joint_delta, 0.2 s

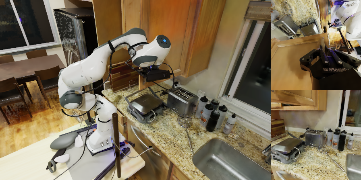R joints 9 -49 -40 -113 11 74 -87, 251 -156 609, 23 57 -79, -94 35 -2, 15. Camera -319 -803 1060, 51 67 -55, 80 -60 0

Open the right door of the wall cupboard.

R531540472550470470466485
